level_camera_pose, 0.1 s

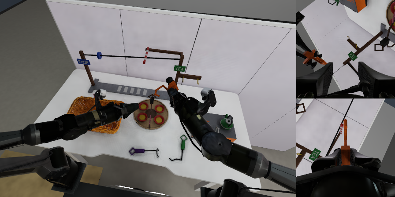R 98 393 339, -34 16 93, -48 -88 -3, 15. L -44 463 325, 82 24 52, -49 77 41, 43. Camera 758, 2 78 62, 100 -3 0
R525598335466516593452412497015 L489616331582524552451577541043

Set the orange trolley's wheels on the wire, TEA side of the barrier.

R522599341475517595435424497000 L485619332576536554438563546043
